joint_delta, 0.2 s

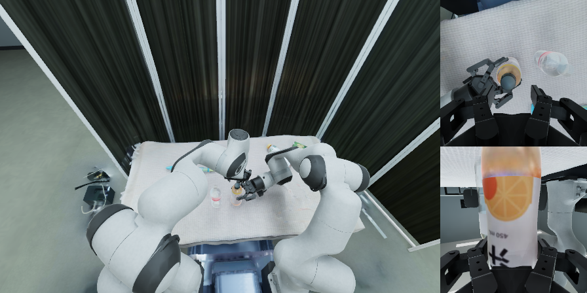R joints -23 36 22 -128 58 93 -22, 372 -15 134, -41 91 -2, -91 -41 1, 56. L joints -24 -16 -10 -138 -3 122 111, 372 -9 277, 0 -1 -100, 15 99 -1, 52. Camera -109 43 1116, 64 3 -77, 2 -100 -2

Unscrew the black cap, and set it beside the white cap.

R497504505503503494497461 L499512496509507504499499
